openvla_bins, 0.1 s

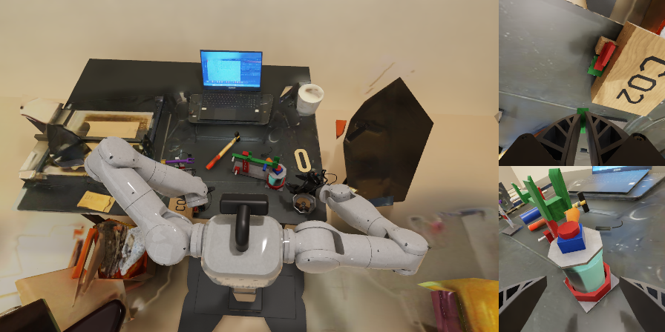R 206 71 1269, -64 -26 72, 76 -38 53, 77. L -234 124 1243, -13 11 99, -95 26 -16, 11. Camera 1261, 1 -50 -86

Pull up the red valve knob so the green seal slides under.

124 121 127 145 118 118 221 148 125 124 128 136 143 0
